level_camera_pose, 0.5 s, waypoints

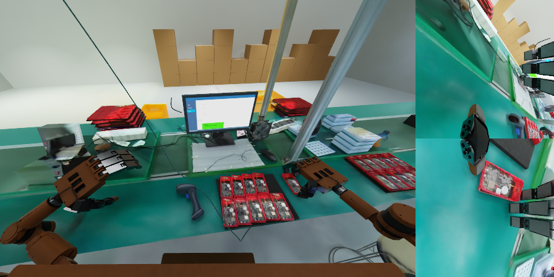R 494 649 406, 5 99 -14, -58 -9 -81, 85, tips -126 -35 146, -209 -150 114, -160 -163 126, -135 -189 114. L -427 556 355, 1 94 33, -1 -33 94, 121, tips -131 38 143, -217 178 106, -191 208 105, -161 233 94. Base. Camera 672, 0 61 79, 100 0 0
R623662352505599486442491419085t500500500i500500500m500500500r500500500 L393639339501594533499467594121t500500500i500500500m500500500r500500500 B500500500

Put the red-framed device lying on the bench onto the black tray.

R624654351505599486441492419083t500501500i500499501
